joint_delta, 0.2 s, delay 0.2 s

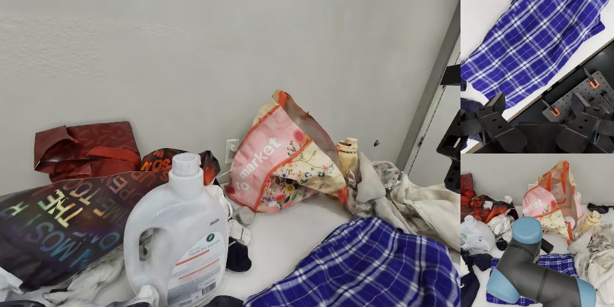R joints -201 -113 112 -86 -89 20, 343 15 305, -3 3 -100, -66 -75 0, 85. Camera 358 403 404, 80 -50 -32, -51 -86 5

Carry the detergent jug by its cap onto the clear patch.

R647698284512495740500
